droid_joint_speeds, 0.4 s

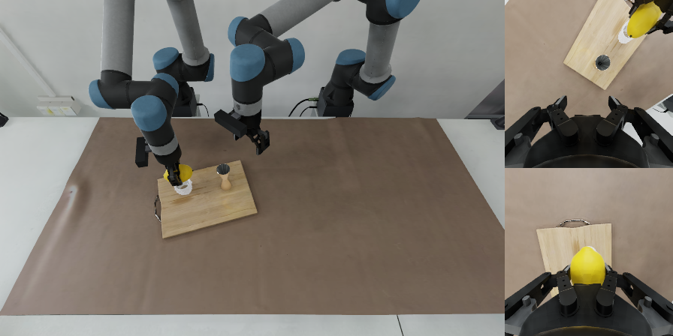R joints -181 -75 107 -121 -90 77, 546 -285 123, 0 0 -100, -98 -19 0, 55. L joints -234 -65 77 -102 -90 -12, 500 -51 223, 0 0 -100, -66 -75 0, 85. Camera 981 -48 804, -56 2 -83, 1 100 1

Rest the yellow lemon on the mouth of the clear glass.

[0.00, 0.06, 0.06, -0.11, 0.00, 0.00, 0.81, 0.00, 0.00, 0.00, 0.00, 0.00, 0.00, 0.00]
